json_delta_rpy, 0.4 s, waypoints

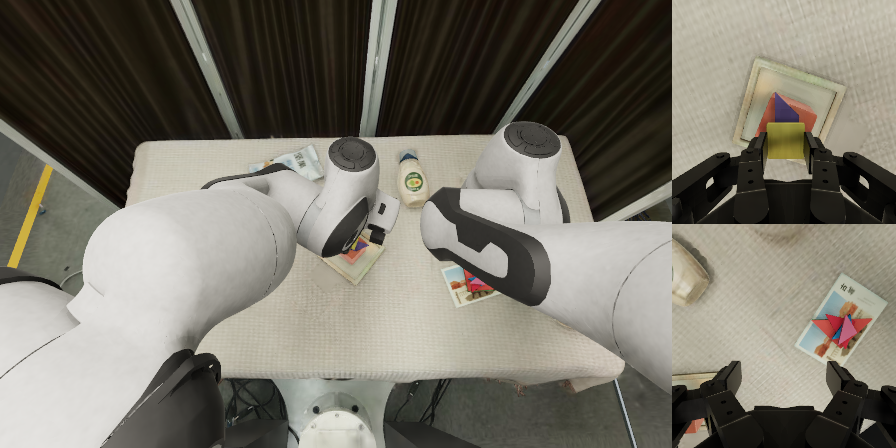R 473 -254 148, -1 0 -100, -67 -74 0, 75. L 492 -33 87, 0 -1 -100, -94 33 0, 32. Camera 183 -17 866, 40 2 -92, 1 -100 -1

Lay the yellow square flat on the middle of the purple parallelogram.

{"right": {"position": {"x": 0.1, "y": 0.1, "z": 0.0}, "grip": 0.88}, "left": {"position": {"x": -3.5, "y": -6.5, "z": -7.7}, "rotation": {"roll": 0.1, "pitch": -0.2, "yaw": 0.0}, "grip": 0.00}}
